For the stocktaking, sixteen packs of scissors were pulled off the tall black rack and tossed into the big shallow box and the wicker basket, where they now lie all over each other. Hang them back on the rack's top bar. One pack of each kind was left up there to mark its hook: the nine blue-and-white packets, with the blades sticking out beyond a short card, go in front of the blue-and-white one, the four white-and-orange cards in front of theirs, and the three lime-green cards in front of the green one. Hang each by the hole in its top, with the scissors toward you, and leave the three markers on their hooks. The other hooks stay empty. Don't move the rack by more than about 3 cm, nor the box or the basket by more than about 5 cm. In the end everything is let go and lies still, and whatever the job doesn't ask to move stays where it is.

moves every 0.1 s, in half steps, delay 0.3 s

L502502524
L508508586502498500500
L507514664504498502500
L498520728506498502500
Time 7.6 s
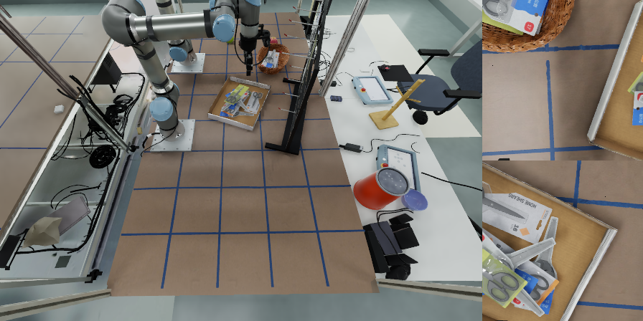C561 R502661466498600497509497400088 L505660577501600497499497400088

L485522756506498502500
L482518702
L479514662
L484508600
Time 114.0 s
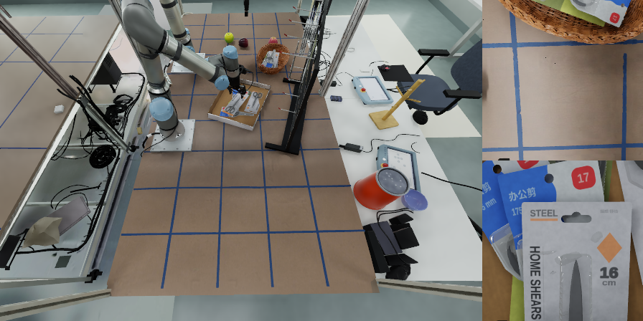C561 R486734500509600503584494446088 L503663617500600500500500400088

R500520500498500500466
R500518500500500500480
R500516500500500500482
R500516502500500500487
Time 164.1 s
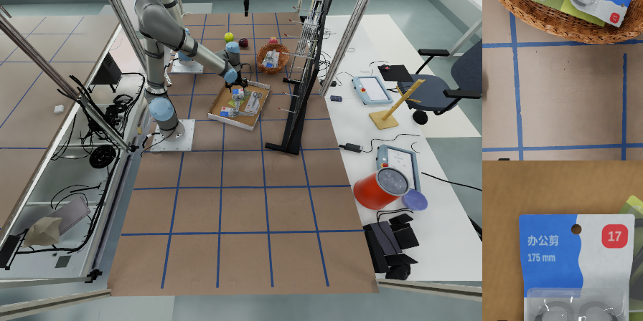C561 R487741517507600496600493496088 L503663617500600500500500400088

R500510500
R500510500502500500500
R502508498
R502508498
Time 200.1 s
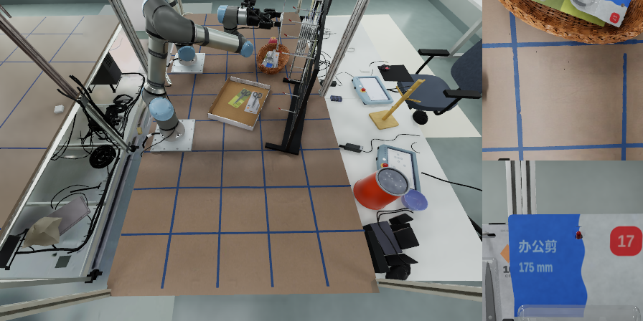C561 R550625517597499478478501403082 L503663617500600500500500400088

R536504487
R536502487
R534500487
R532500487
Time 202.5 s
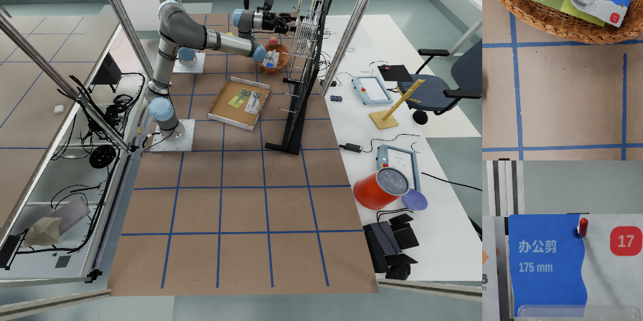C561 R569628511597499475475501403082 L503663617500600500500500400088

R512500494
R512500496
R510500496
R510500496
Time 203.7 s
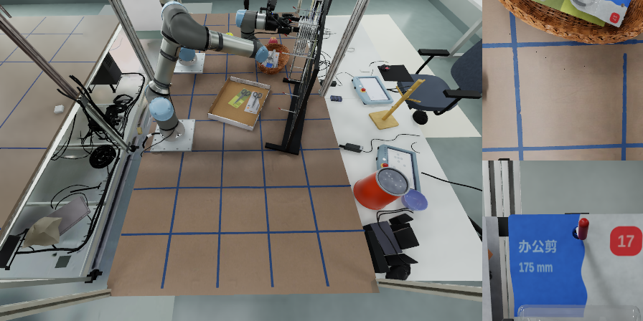C561 R572628510597499474474501403082 L503663617500600500500500400088

R504500496
R502500496
R502500496
hold
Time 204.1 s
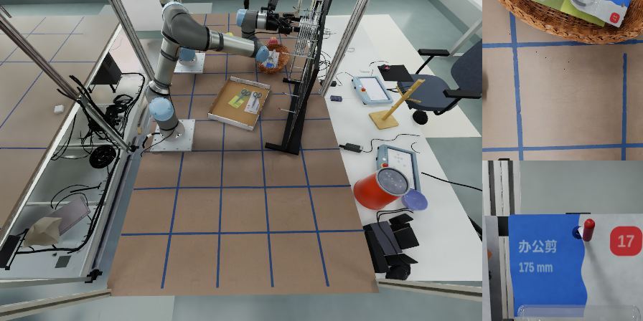C561 R573628510597499474474501403082 L503663617500600500500500400088

hold
hold
hold
hold
R500500500500500498514
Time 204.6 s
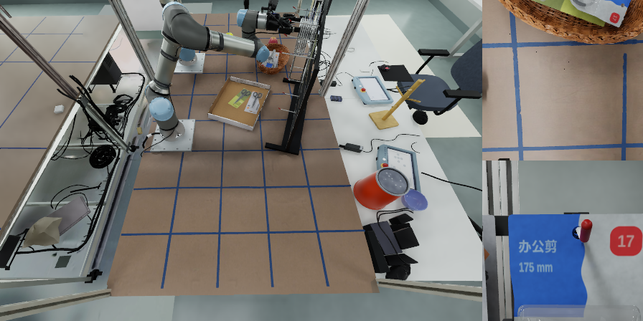C561 R574629509596500473473500404082 L503663617500600500500500400088

R500502500500500498507
R498502502500500498507
R496502502500500500507
R496502502500500500507
R496502502
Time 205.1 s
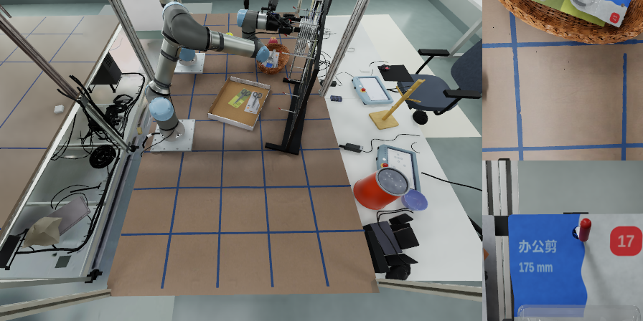C561 R574629509596499473473500404082 L503663617500600500500500400088

R496502502
hold
hold
hold
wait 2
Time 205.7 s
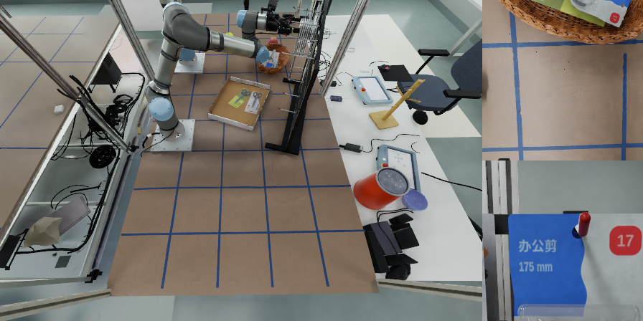C561 R573629509596499473473500404088 L503663617500600500500500400088

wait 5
R464502513506500504500
R379506534518500512500
R293514546528500520500
R269518542528500520500
R310516529522500516500
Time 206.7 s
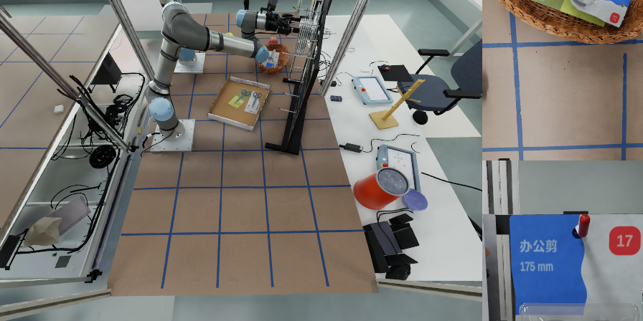C561 R571629510596500473473501404088 L503663617500600500500500400088

R372512514514500510500
R430508505508500506500
R466504503
R484502500
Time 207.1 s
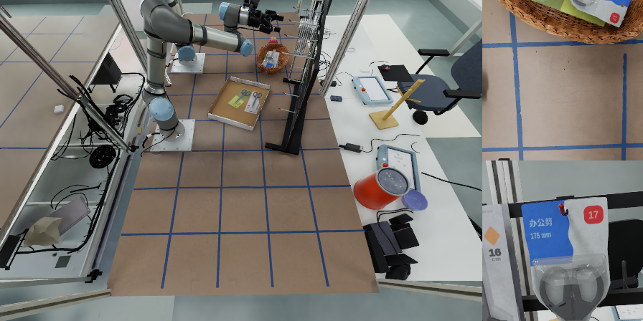C561 R546630515596510474473510404088 L503663617500600500500500400088

R492502500
hold
hold
hold
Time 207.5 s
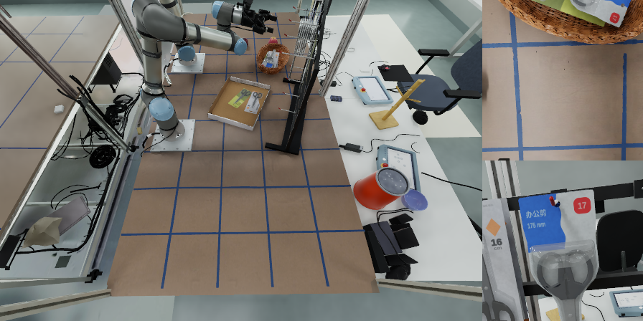C561 R542631516596512474473511404088 L503663617500600500500500400088

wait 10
R500502502504498504500
R500506504510496508500
R498510504518494514500
R494516504526494520500
R488526502532494525500
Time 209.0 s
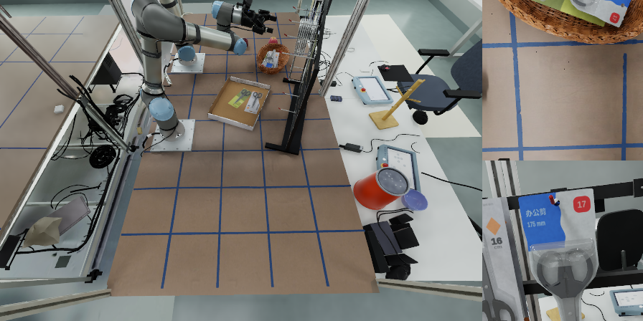C561 R542631516596513475473512404088 L503663617500600500500500400088

R478538500541494533500
R464552497549496539500
R446566491555502547500
R426580485561508553500
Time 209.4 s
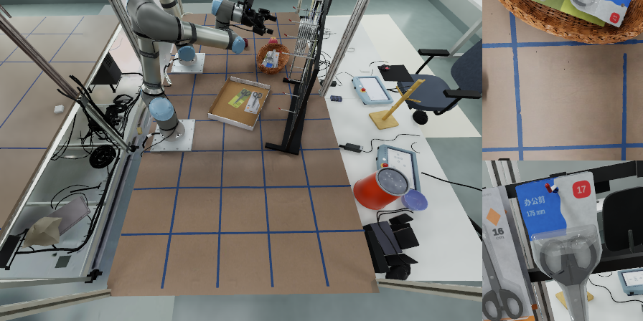C561 R541634516595524480475520405088 L503663617500600500500500400088

R404592480563514559500
R382602474565522563500
R361608468565530567500
R341610463565538569500
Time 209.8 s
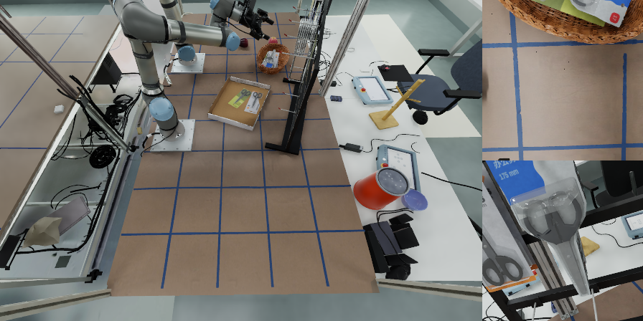C561 R535642515588546487469536412088 L503663617500600500500500400088

R327608459561546571500
R317604459557550571500
R313596459551554567500
R315586461543554563500
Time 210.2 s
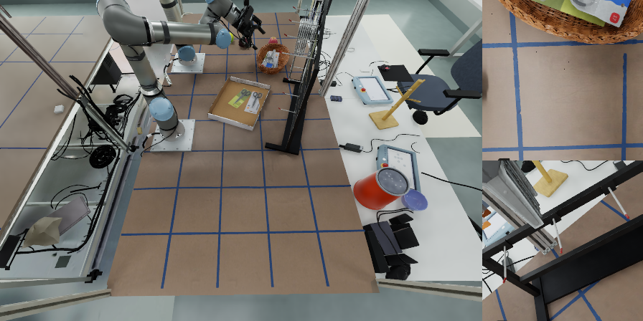C561 R519654512571571494447546429088 L503663617500600500500500400088

R327574465537552557500
R345560469529546551500
R372546474523540542500
R404532482515530530500
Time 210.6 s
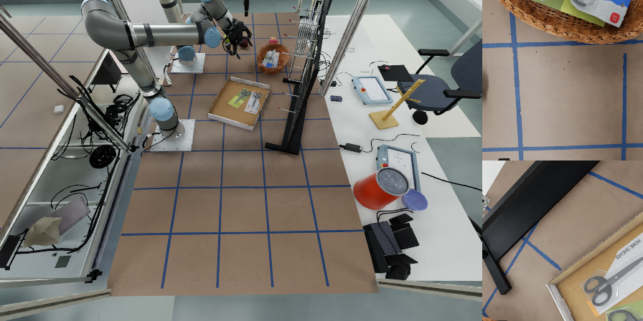C561 R498666507547588498422541453088 L503663617500600500500500400088

R438520487508520520500
R462512493504512512500
R480508494502506506500
R490504496
